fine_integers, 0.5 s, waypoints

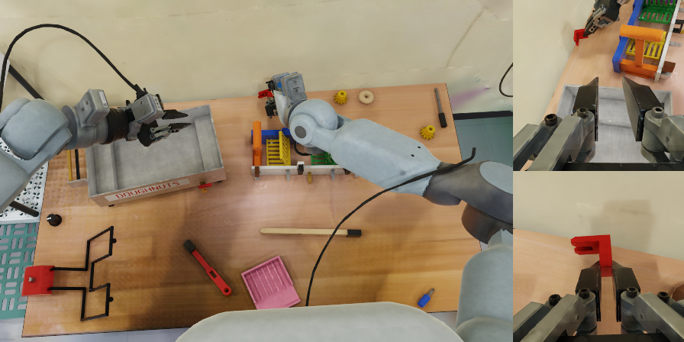R 682 -49 63, 67 21 -71, 29 -96 0, 10. L 528 154 234, 37 -70 -61, -93 -34 -17, 20. Camera 101 26 965, 38 -2 -92, -6 -100 0
68161,-4857,6285,-27758,-4171,-11329,972,52777,15402,23408,20045,-15318,11295,2031

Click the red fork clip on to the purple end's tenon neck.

65645,-13726,17285,-28370,-2362,-11709,0,54254,6302,22408,19413,-15984,10415,3806
